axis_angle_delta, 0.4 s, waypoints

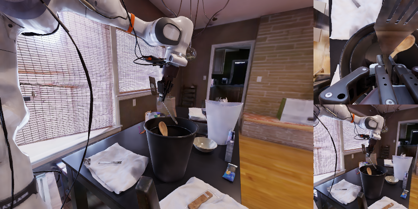R 536 -120 406, -14 24 -96, 97 23 -8, 12. Camera 89 -526 510, 70 69 -22, 70 -71 1

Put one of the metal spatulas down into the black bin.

position: -1.2 -0.9 -0.5; rotation: 0.45 0.75 0.48 3.1; gripper: 0.0
